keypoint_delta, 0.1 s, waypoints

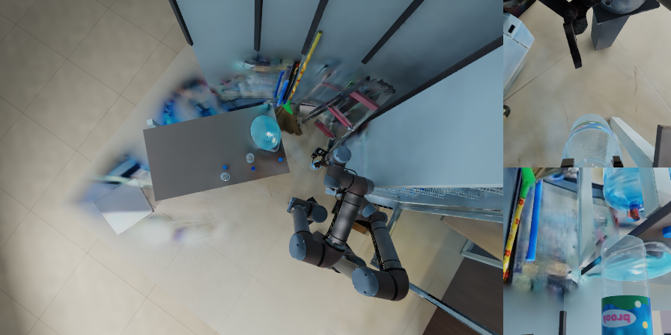R 500 1259 105, -52 36 77, -83 -1 -56, 88. L 424 1222 153, 1 100 0, -94 1 -33, 29. Camera 1488, 0 99 10, 100 0 0

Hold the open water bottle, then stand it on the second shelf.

R500500500499499500500500500 L569475454525500516473501482
